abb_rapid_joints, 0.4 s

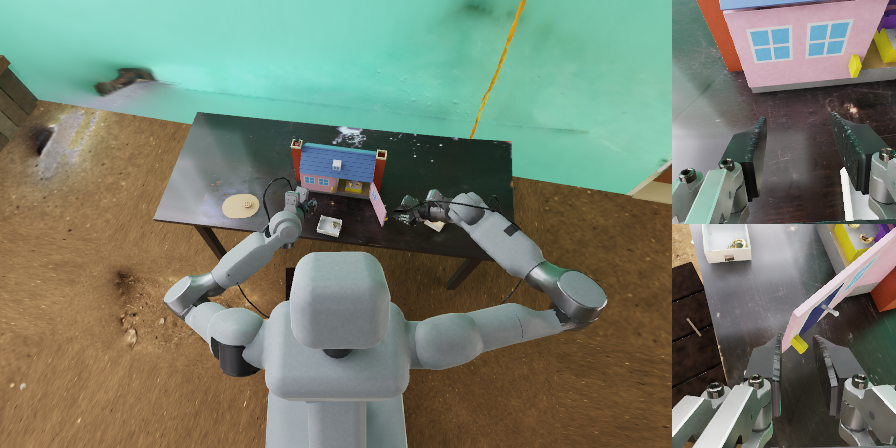R joints 39 13 -83 106 56 -22 -35, 494 -205 147, 38 55 -74, 89 -43 13, 23. L joints 26 -51 17 -116 -91 41 -62, 570 105 124, 72 -15 -67, -19 -98 1, 41. Camera -142 7 1274, 47 -1 -88, 0 -100 1
T_ROB_R: MoveAbsJ [38.7,13.0,-82.9,106.0,56.0,-22.2,-35.2], vmax, fine, tool0;
T_ROB_R: g_MoveTo 23.4;
T_ROB_L: MoveAbsJ [26.2,-50.8,17.0,-116.1,-91.0,41.2,-62.0], vmax, fine, tool0;
T_ROB_L: g_MoveTo 40.9;

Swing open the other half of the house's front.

T_ROB_R: MoveAbsJ [37.1,6.3,-82.5,114.5,63.2,-23.5,-22.7], vmax, fine, tool0;
T_ROB_R: g_MoveTo 23.6;
T_ROB_L: MoveAbsJ [15.7,-61.3,24.8,-103.1,-98.2,41.5,-68.4], vmax, fine, tool0;
T_ROB_L: g_MoveTo 28.6;
